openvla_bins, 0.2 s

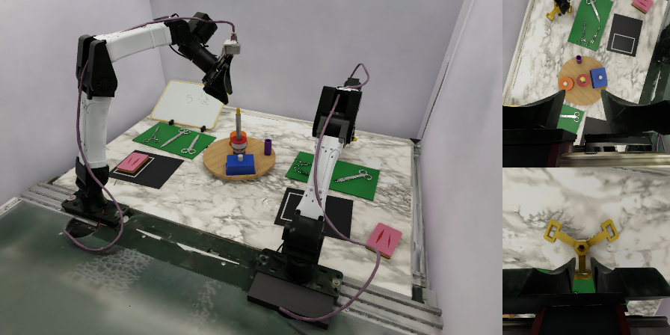R 324 -96 1185, 14 34 93, 97 16 -20, 34. L -74 -233 1011, 76 57 31, -9 57 -81, 79. Camera 673, 0 -80 -59

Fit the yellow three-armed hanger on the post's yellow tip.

128 127 127 128 128 127 85 128 128 128 128 128 128 233
